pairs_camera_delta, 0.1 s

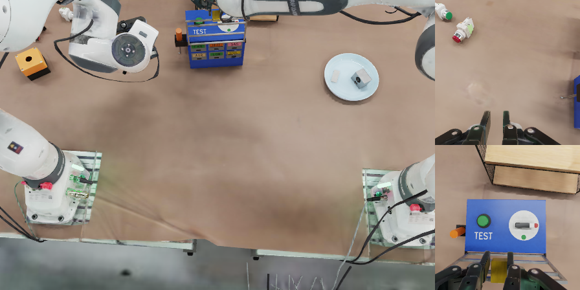R -4 -375 972, -1 14 99, 100 -7 2, 23. L -249 -267 1081, -18 -18 97, 94 -32 11, 16. Camera 1061, 0 -34 -94

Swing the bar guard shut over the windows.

R: position x=+8 y=+48 z=-13 rotation rx=+7.4 ry=-0.4 rz=+0.1 grip=-23 | L: position x=+0 y=+0 z=+0 grip=+1
